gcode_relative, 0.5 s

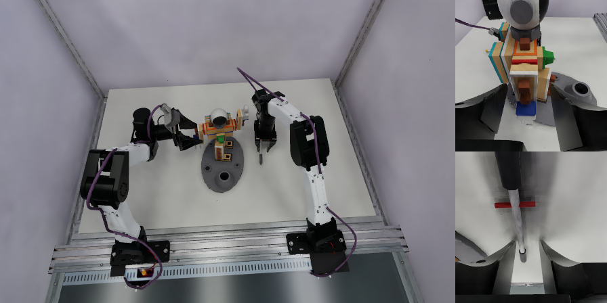R 393 -168 13, -3 3 -100, -9 -100 -3, 37. L 379 89 165, 11 -99 -2, -99 -11 -3, 64. Camera -179 4 974, 50 -2 -86, -6 -100 -1

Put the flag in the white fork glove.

T1 G91 G1 X0.2 Y-0.5 Z0.4 A-0.3 B-0.1 C0.0 S36.5
T2 G91 G1 X0.1 Y-0.2 Z-0.8 A0.0 B0.0 C0.0 S63.8
